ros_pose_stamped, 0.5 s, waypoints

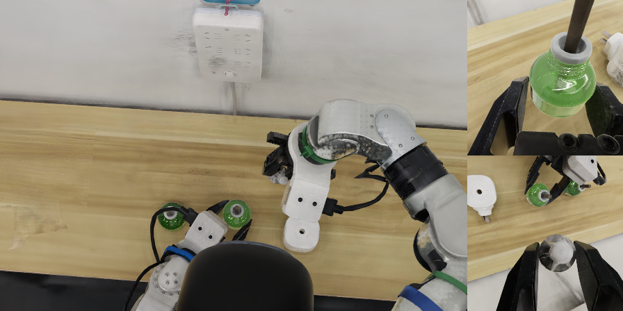R 276 -17 228, -13 38 -91, 3 92 38, 26. L 245 35 40, 77 -47 -43, -53 -85 -2, 43. Camera 15 7 1175, 28 4 -96, 14 -99 0
right_pose: {position: {x: 0.2758, y: -0.0172, z: 0.2283}, orientation: {x: 0.000, y: -0.978, z: -0.195, w: 0.066}}
right_gripper: {position: 0.0263}
left_pose: {position: {x: 0.2451, y: 0.0350, z: 0.0405}, orientation: {x: 0.811, y: -0.236, z: 0.516, w: 0.140}}
left_gripper: {position: 0.0431}

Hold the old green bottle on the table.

right_pose: {position: {x: 0.2756, y: -0.0172, z: 0.2283}, orientation: {x: 0.000, y: -0.978, z: -0.195, w: 0.067}}
right_gripper: {position: 0.0155}
left_pose: {position: {x: 0.2777, y: 0.0335, z: 0.0855}, orientation: {x: 0.698, y: -0.490, z: 0.510, w: 0.116}}
left_gripper: {position: 0.0314}
